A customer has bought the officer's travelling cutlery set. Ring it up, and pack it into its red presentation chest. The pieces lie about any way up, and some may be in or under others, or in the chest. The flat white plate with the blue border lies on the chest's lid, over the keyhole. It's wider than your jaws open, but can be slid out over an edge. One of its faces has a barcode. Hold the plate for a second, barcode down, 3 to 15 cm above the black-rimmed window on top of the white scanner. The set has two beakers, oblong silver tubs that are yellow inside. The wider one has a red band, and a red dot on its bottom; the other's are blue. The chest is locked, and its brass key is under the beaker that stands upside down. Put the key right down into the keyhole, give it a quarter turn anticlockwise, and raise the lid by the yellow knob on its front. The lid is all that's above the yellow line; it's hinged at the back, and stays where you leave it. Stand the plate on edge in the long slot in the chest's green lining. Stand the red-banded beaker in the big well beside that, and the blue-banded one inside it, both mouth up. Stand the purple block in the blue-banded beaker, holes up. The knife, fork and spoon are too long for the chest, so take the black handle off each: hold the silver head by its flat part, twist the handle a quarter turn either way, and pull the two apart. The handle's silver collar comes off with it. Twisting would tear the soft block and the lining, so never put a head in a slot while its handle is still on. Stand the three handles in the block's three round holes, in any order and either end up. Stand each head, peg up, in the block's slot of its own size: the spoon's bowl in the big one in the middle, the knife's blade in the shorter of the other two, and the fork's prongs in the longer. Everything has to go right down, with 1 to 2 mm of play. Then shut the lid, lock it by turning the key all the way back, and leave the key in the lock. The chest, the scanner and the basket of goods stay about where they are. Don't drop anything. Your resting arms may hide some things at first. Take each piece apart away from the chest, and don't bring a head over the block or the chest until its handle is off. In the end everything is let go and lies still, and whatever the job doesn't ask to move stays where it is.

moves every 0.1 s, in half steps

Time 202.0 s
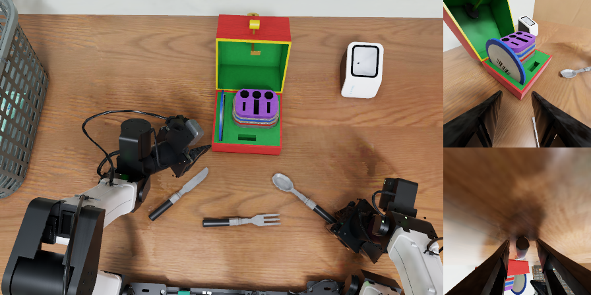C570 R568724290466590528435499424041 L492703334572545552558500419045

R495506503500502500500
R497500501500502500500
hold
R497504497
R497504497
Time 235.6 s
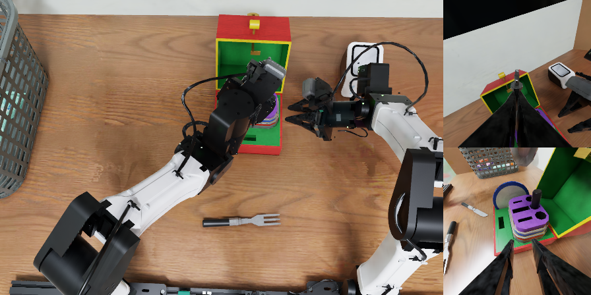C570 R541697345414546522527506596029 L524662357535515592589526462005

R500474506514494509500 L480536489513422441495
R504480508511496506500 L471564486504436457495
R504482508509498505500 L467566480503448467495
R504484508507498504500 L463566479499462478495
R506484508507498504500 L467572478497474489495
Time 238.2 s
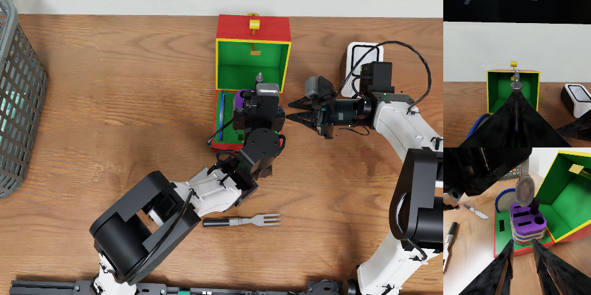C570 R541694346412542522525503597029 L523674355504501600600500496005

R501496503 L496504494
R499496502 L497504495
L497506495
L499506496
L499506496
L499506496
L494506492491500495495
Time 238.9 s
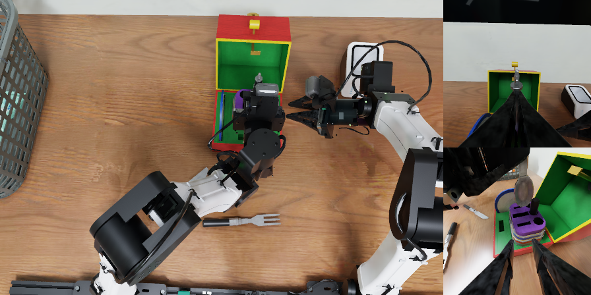C570 R541694346412542522525502597029 L522674355503502600600500497005

L491504491484498490495
L491494491489498490495
L492466491501498484495
L496466494504498487495
L496480494503500492495
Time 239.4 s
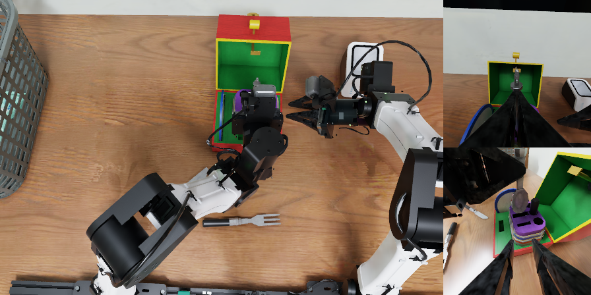C570 R541694346412542522525502597029 L522678354502510600600498498005

L497486497
L499492497501500498495
L497494497
L499498497
L499502497
L499506497
L501514498497500501495
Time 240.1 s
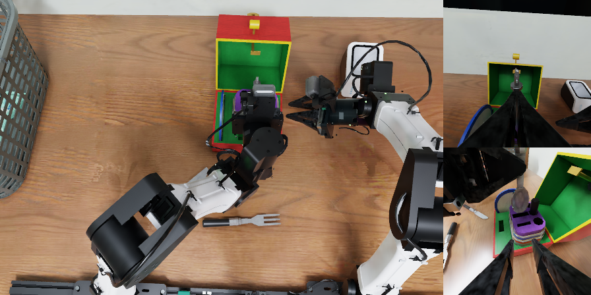C570 R541694346412542522525502597029 L522677354503509600600496498005

L500522500
L500526500
L500526500494500504495
L501522498
L501522498
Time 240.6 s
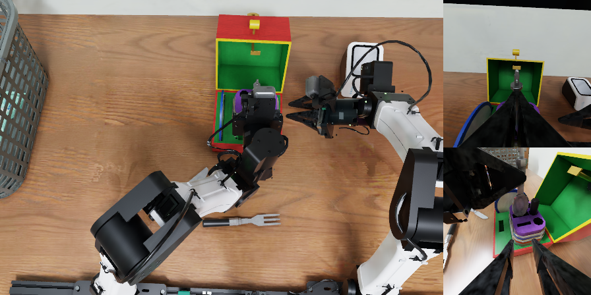C570 R541694346412542522525502597029 L522681354502510599600497498005

L500524500
L503526499499502504495
L501530498498502506495
L501530496497504508495
L500530494499504510495
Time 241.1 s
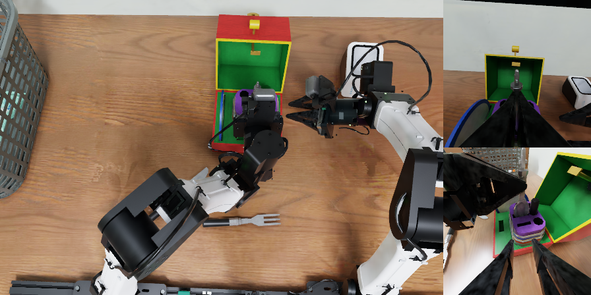C570 R541694346412542522525502597029 L522683354503509600600496498005

L500530494499504510495
L502530494498504512495
L503532492498506512495
L501534492498506512495
L500536494498506512495
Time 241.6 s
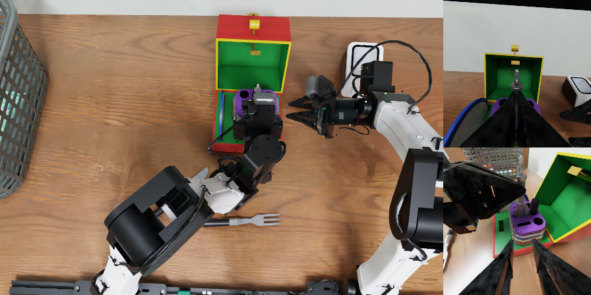C570 R541694346412542522525502597029 L523685354503507600600496497005

L500540494496504511495
L499538496496504511495
L499530496497504509495
L499528496497504509495
L497530495497502508495
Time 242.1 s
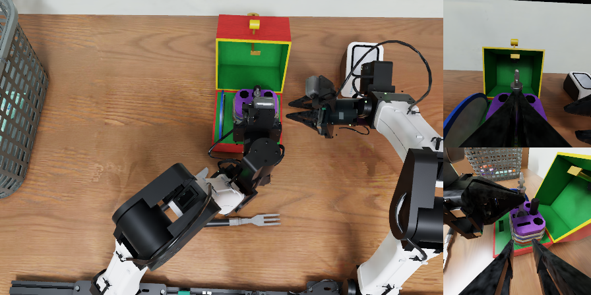C570 R541694346412542522525502597029 L523689354504507600600498497005

L497530495497502508495
L497532495495502509495
L496532494495502509495
L497528495497502508495
L497532495497502508495
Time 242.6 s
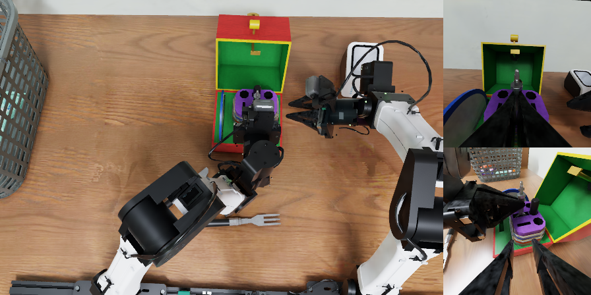C570 R541694346412542522525502597029 L523692354504507600600498496005

L497534495496502507495
L496532494495502509495
L496528494497502508495
L496530494498502506495
L496532494497502508495
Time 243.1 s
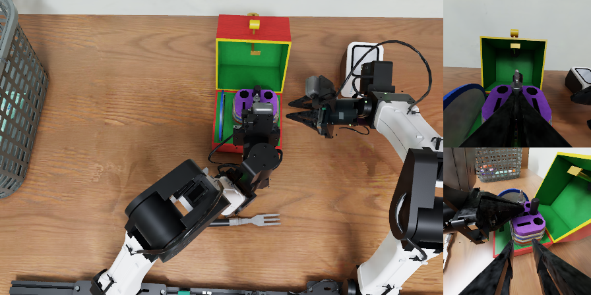C570 R541694346412542522525502597029 L523695354504507600600497496005

L497522497497502508495
L498516499497500508495
L498516499495500509495
L498516499495500509495
L498516499497500508495
L498516499497500508495
L498516499496500507495
L498516499495500509495
L498516499497500508495
L498516499497500508495
L498516499496500507495
L498516499496500507495
L498516499497500508495
L498516499497500509495
L498516499497500509495
L498516499496502507495
L498516499496500507495
L498516499496500507495
L498516499497500508495
L498516499497500508495
L498516499495500509495
L498516499496500507495
L498516499497502508495
L498516499497500508495
L498516499496500507495
L498516499496500507495
L498516499497502508495
L498516499497500508514
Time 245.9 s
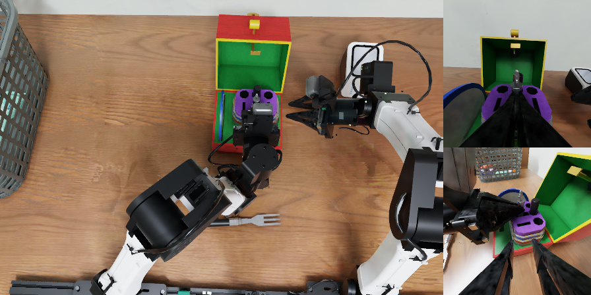C570 R541694346412542522525502597029 L523695354504506600600497496006

L498516499495502509513
L498516499495500509510
L498516499496500507500
L498516499496500507500
L496516501497500508500
L495506477495500509500
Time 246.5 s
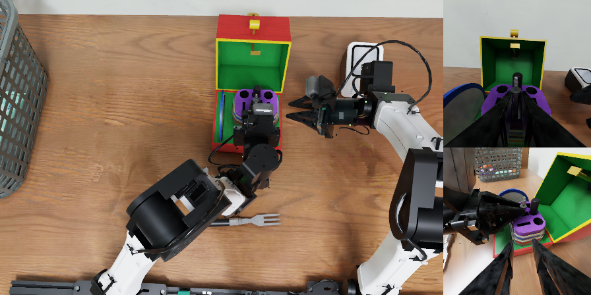C570 R541694346412542522525502597029 L523695354504506600600497496017

L494496454495500509500
L498460432495508509527
L501418422496516507527
L481370443497522501513
L464344463501528496500
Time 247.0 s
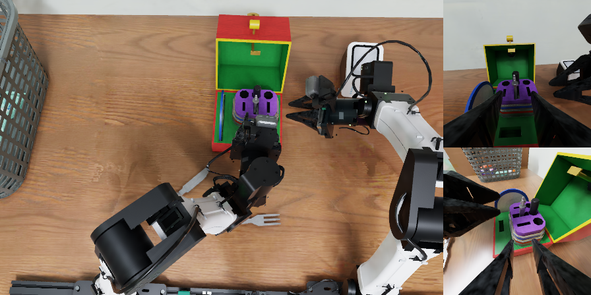C570 R541694346412542522525502597029 L522685341511513598599504488044

L455344477501534496500
L448356487498538499500
R498506474496498494511 L451364490497542501500
R494510447491496491511 L458364488499544502500
R474526409481490475505 L470352488500548500500
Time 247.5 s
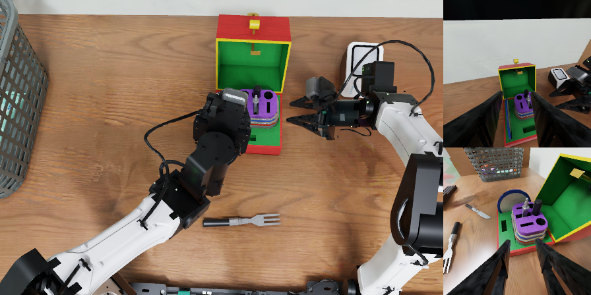C570 R540692342413544521525503597039 L508660340527521594596504471044

R453548381473486459500 L479334489503552497500
R426570374472482440500 L486328478508552494500
R419580382473484423500 L491334470511552493500
R420588391472488415500 L501362466512548496500
R427594396470494408500 L503384472512542496500
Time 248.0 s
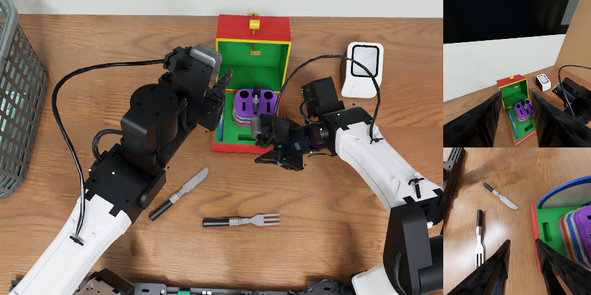C570 R520699318434575499507508599039 L502632339549521585586501450044

R436594403471498404500 L508434475507530498500
R434582419478498402500 L507474479504520501500
R432576431489498401500 L506492483503514503500
R432572431497496402500 L500490487504508501500
R442556434517494411500 L497490491504506501500
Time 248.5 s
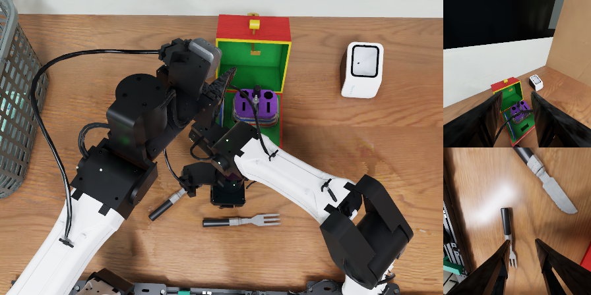C570 R500709296489597481498519598039 L504628337557520580581500442044

R446540440534490423500 L494490492
R467526455539492439500 L494490492
R475522473538494449500 L494490494
R499522497527500465500 L492490493
R510526514518504477500 L492490493
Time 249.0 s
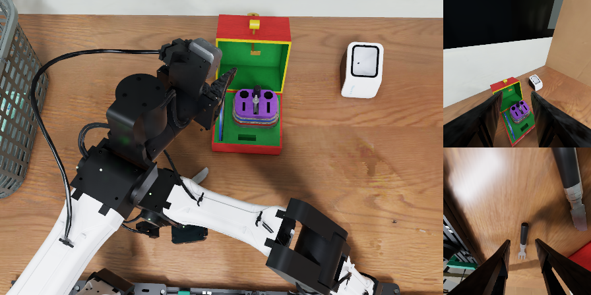C570 R490710284518598497492504600039 L504628337557520579581500441044

R518524516512504483500 L492490493
R517522512508504484500 L494490494
R516524510505504485500 L494490494
R516524510504504487500 L494490492
R516526508503502486500 L494490492
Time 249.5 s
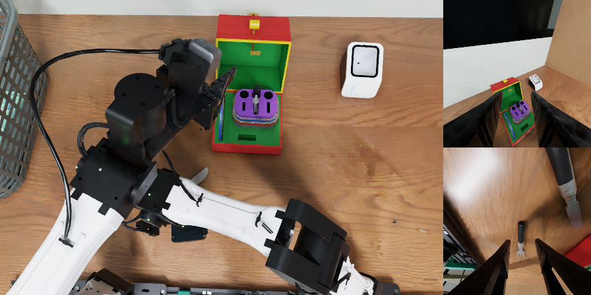C570 R490710286519598500493501600039 L504628337558520579581501441044

R517526506503502486500 L494490494
R517526506503502486500 L494490494
R517526506503502486500 L494490494
R517526506503502486500 L494490492
R517526506503502486500 L494490492
R515524505502502488500 L496490494
R511514504501502492500 L496492494
R508506501 L496492494
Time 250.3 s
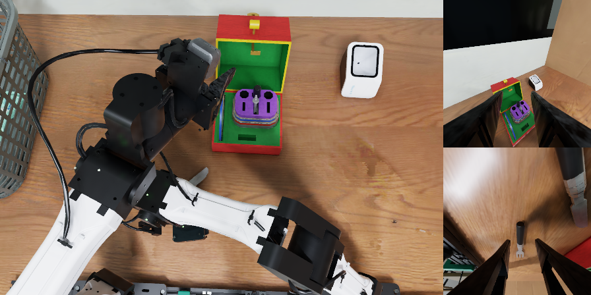C570 R491713286523597501494500600039 L504628336558520579581501441044

R506504500 L496492494
R504504499 L496492494
R504504499 L496494494
R504504499 L497492495
R504504499 L499496497
R504504499
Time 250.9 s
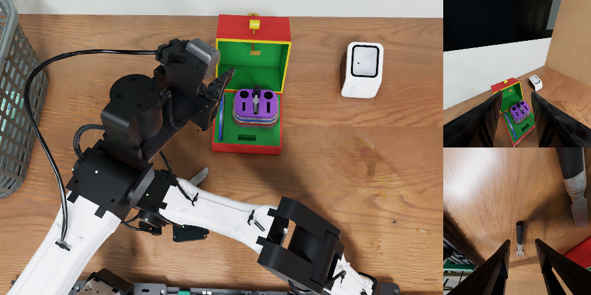C570 R492713286524597501494500600039 L503627336558519579580502441044

R504504499
R503504499
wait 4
R520522498497504495500
R535542497494506492500
R535544495494506492500
R528544497496506494500
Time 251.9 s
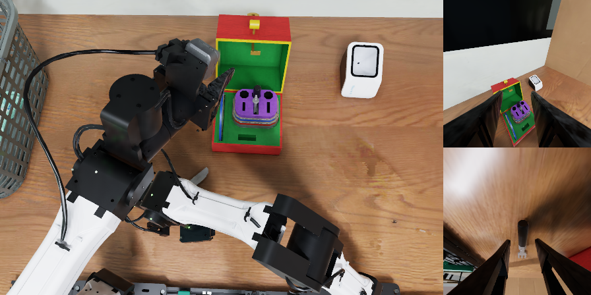C570 R496718286528596499496502600039 L503627336558519579580502440044

R518542497
R518546497
R518544497
R518536497
R507520498499500502500
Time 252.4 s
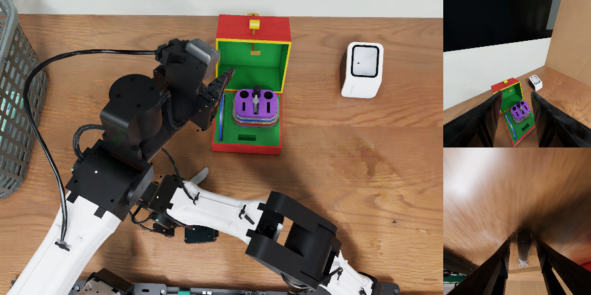C570 R497724286528596499497502600039 L503627336558519579580502440044

R501510498
R496508499501498504500
R492504499503498505500
R485502501502496507500
R484500503504498508500
R484500503504498508500
R484500503504498508500
R486500504504498508500
R484500503504498508500
R486500504502498507500
R486500504504498508500
R484500503504498508500
R486500504502498507500
R482476503503498505500
R480454502501498503500
R477438501
R477436501501500503500
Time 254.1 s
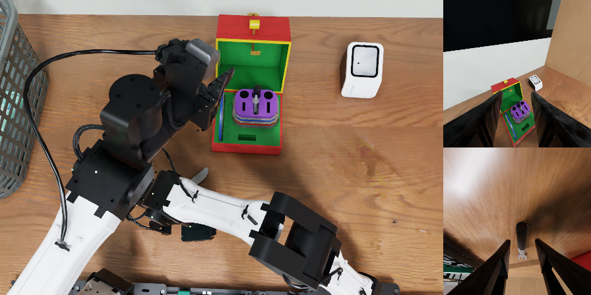C570 R497718286530595498497503600039 L503627336558519579580502440044

R482454498
R478474501504500508500
R486490497502498507500
R489490496
R489490496
R489490496
R489490496
R489490496
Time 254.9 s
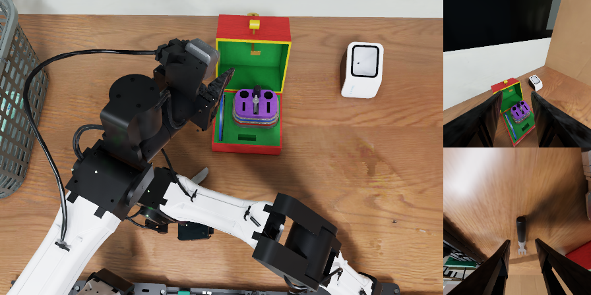C570 R495715286530595498498502600039 L503627336558519579580502440044

R490490499
R491490501
R493490502
R493490502
R493492502
R493492502
R493490502
R493490502
R493490502
R493490502
R493492502
R493490502
R493490502
R493490502
R493492502
R493490502
R493490502
R496508499500498506500
R500524494499496508500
R512536496498498506500
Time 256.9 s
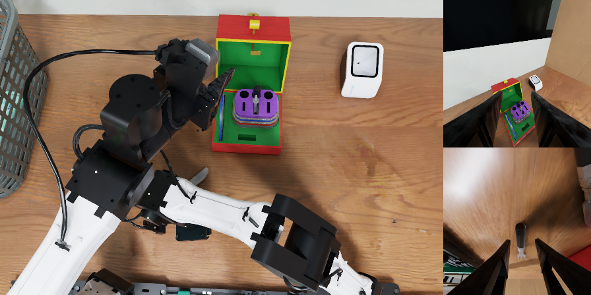C570 R494718286527596500497501600039 L503627336558519579580502440044

R526538498
R523534501
R522530499
R523528499
R522522499497500497500
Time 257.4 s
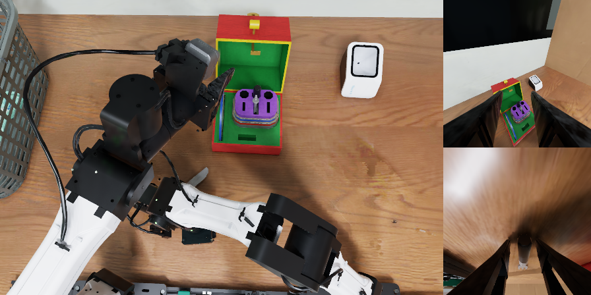C570 R495724286526597500496501600039 L503627336558519579580502440044

R508508501498500499500
R494498500501498503500
R494498500
R497500503
R497500503
R497500503
R497500503
R497500503
R497500503
R497500503
R497500503
R497500503499500502461
R497500503499500502461
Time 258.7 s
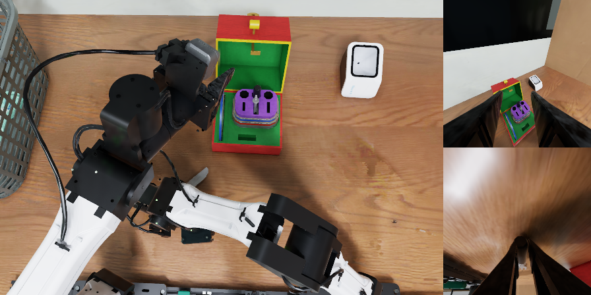C570 R495724286525597502496499600017 L503627336558519579580502440044

R503498499497500501484
R503500499497500501484
R501500498497500501484
R503474499
R503450499
R515424507503512518490
R523402518509522535490
R552384528514536551490
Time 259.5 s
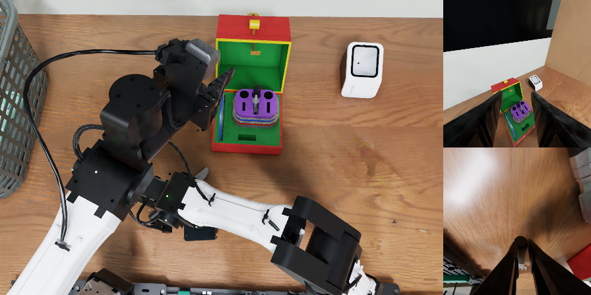C570 R496714288513599504500496600017 L503627336558519579580502440044

R574386531514548558490
R587392529511556561490 L485508480499502504500
R588396527510558565490 L472516463496504507500
R586396527509558566490 L453530434493510515500
R585396524509556568490 L444548414489516520500
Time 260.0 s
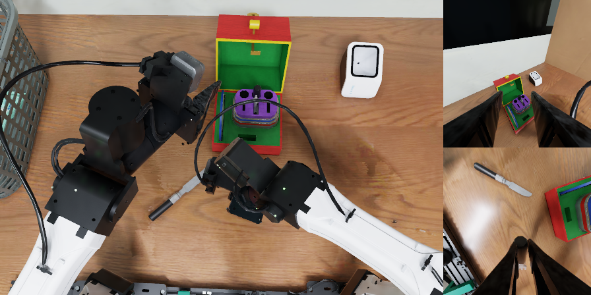C570 R513688299471592524541489591017 L496629328558524578580503440044

R582396525508556570490 L458570399486524523500
R578398524507554574490 L477578391485530525500
R560394522507552580490 L498590387483534526500
R542388518506548584490 L506594392482534528500
R488394511504540590490 L517604411483530526500
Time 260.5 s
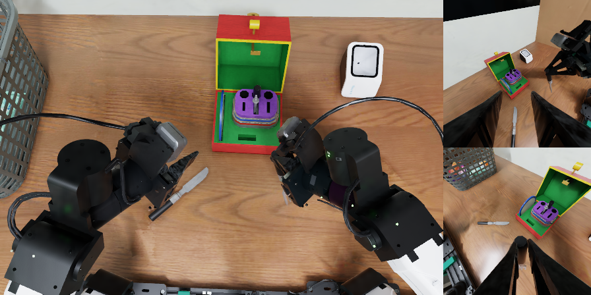C570 R527660309443559558574505567017 L489643305563543564569507428044

R443404506501532593490 L527612427484528524500
R421438490489524589490 L532606462487520519500
R427466486479522582490 L530600493489508515500
R450492492477524562490 L518554508495500509500
R470504502478524546490 L509520509499498504500
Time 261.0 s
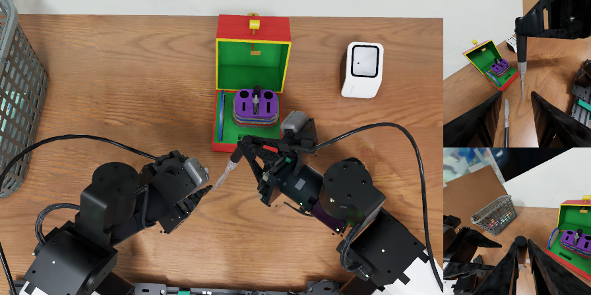C570 R510642307427517566566541563017 L495656298567550554559509420044

R492508510483522526490 L504508508
R504506514487516515490 L504508506
R507510511489512507490 L503510503
R504510508492506504490 L503510503
R503510505495504503490 L503510503
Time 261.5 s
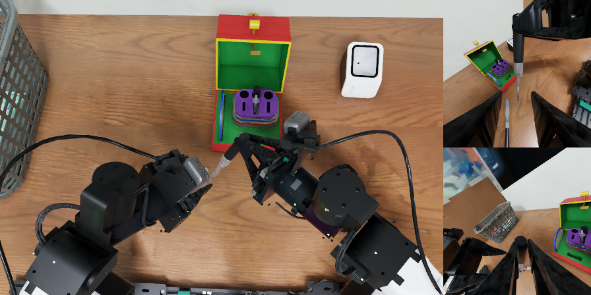C570 R510641309430514570566549556017 L495655298567550555559509420044

R501510504 L503510503
R501510503 L503510503
R501512503 L503510503
R501514503 L503512503
R501512503 L501512503
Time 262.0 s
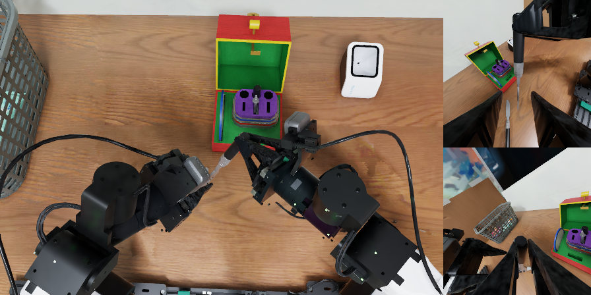C570 R510641309430513570566550556017 L495655298567550556559510420044

R501514503 L502512501
R501512503 L502510501
R501514503 L502512501
R501512503 L502512501
R501514503 L502512501
R501514503 L502512501
R501514503 L502512501
R501512503 L500512500
R501514503 L500508500
R499512502 L500504500
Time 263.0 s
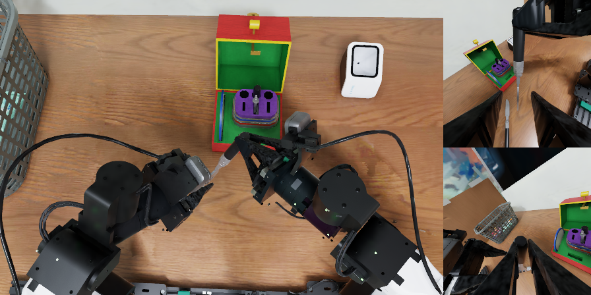C570 R510641309430513571566550556017 L495656298566551555559509420044

R499514502
R499514502
R499514502
R499514502
R499514502
R499514502
R499514502
R499514502
R500508500
R500504500
hold
